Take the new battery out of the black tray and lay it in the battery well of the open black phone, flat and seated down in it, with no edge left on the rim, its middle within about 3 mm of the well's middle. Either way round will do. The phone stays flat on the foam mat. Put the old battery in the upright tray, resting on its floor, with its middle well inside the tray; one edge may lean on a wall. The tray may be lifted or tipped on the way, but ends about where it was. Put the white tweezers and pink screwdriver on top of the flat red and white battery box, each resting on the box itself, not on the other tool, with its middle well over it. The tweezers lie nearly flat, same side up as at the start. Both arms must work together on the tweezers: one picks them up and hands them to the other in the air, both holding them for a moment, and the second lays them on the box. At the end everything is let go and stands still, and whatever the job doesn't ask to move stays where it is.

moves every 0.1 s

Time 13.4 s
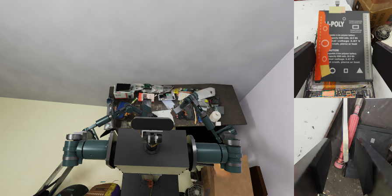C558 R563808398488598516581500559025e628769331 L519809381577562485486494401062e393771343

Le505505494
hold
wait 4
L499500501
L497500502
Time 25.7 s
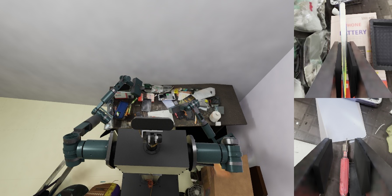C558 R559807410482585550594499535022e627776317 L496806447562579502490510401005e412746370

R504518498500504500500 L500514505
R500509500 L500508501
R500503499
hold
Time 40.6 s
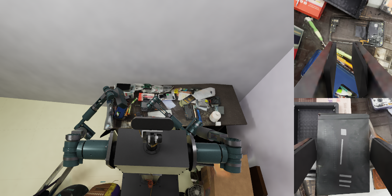C558 R508803415506586551599499488058e575764337 L462785410541590513532500405016e380763348

R481503502e492487512
R493501504
R498500501
hold
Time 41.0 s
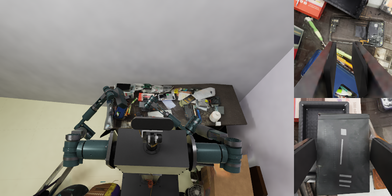C558 R506804416507586551599499488058e574760340 L462785410541590513532500405016e380763348

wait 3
R496501504500500501490
R492502507
R486503512500500502490
R482505515500499503490e492485513
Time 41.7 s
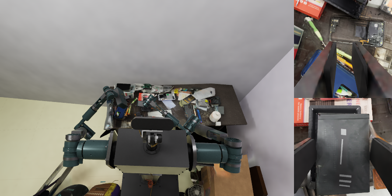C558 R501806420504586551599502489058e571758341 L462785410541590513532500405016e380763348

R487507511e497487513
R494507508
R497507503
R499507501
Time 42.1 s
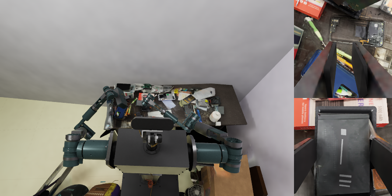C558 R499809423503586551599503489058e570755344 L462785410541590513532500405016e380763348

R500505500e504498505
Re504498505
hold
hold
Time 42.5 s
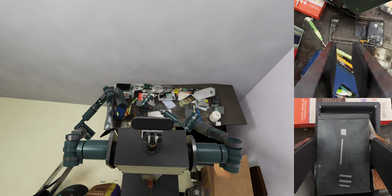C558 R498810422503586551599503489058e570754344 L462785410541590513532500405016e380763348

hold
R500500500500500501514
R500500500500500501508
hold
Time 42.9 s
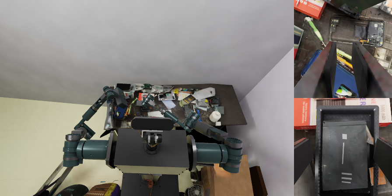C558 R498809423503586551599503489067e571755345 L462785410541590513532500405016e380763348

hold
hold
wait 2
R500495498
R500490495
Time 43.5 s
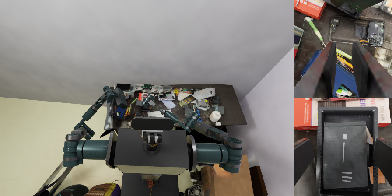C558 R498808422502586552599504489066e572755345 L462785410541590513532500405016e380763348

R506481492
R511473490
R522467492e524499514
R530462494e530497517
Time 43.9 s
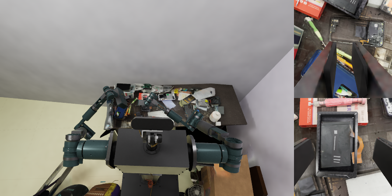C558 R504796417502586551599504490066e578755347 L462785410541590513532500405016e380763348

R532465499
R527470498
R519480498
R511487499
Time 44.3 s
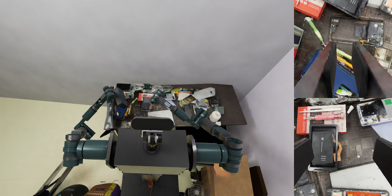C558 R514785416502586551599504489066e586755350 L462785410541590513532500405016e380763348

R505494500
R501498501e503496505
Re502496504
hold
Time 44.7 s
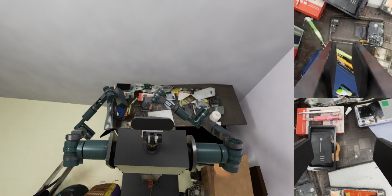C558 R515784416502586551599504489066e587754352 L462785410541590513532500405016e380763348

hold
hold
hold
hold
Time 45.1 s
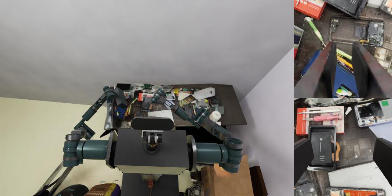C558 R515784416502586551599504489066e587754352 L462785410541590513532500405016e380763348

hold
hold
hold
hold
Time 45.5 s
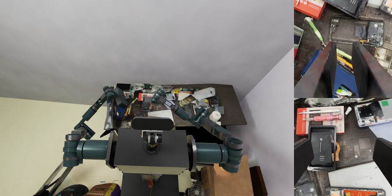C558 R515784416502586551599504489066e587754352 L462785410541590513532500405016e380763348

hold
hold
hold
hold
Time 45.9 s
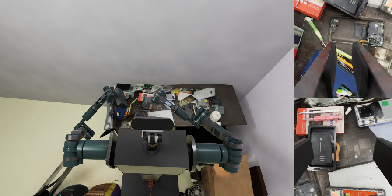C558 R515784416502586551599504489066e587754352 L462785410541590513532500405016e380763348

done
